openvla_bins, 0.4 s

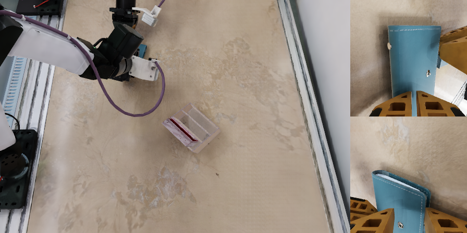R -127 -166 896, 16 -25 95, -21 94 28, 26. L -152 -232 920, -10 93 35, -13 34 -93, 0. Camera 753, 1 -44 -90

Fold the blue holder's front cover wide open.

128 129 128 129 128 127 71 128 128 128 128 128 128 0
